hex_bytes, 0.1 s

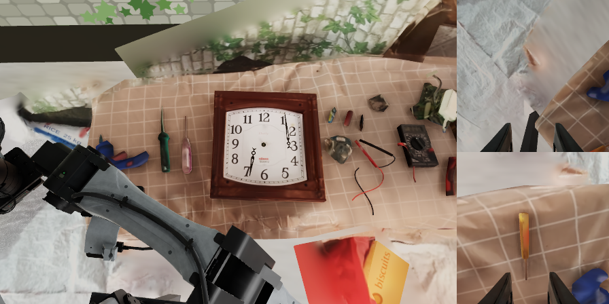R -219 616 128, -9 100 1, -99 -9 7, 27. L -384 534 150, -25 96 10, 65 9 76, 31. Camera 702, 0 92 39, 100 0 0

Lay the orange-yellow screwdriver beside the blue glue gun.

done
